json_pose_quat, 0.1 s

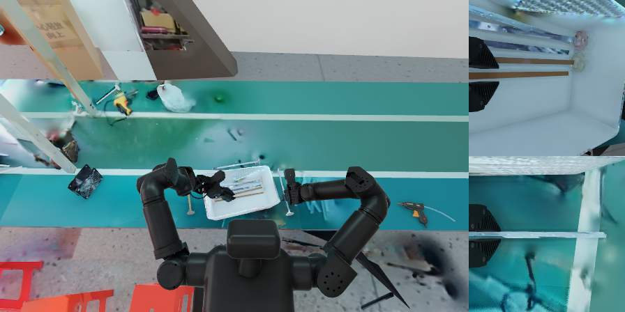R 415 -236 19, 26 3 -97, 14 -99 0, 9. L 411 61 37, 3 -65 -76, -97 -20 14, 18. Camera -83 43 1318, 51 1 -86, 1 -100 0
{"right": {"position": [0.415, -0.236, 0.019], "rotation": [0.008, -0.989, -0.070, -0.132], "gripper": 0.009}, "left": {"position": [0.411, 0.061, 0.037], "rotation": [0.263, 0.744, -0.573, 0.222], "gripper": 0.018}}

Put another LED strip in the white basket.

{"right": {"position": [0.415, -0.236, 0.050], "rotation": [0.009, -0.989, -0.071, -0.130], "gripper": 0.000}, "left": {"position": [0.412, 0.061, 0.082]}}
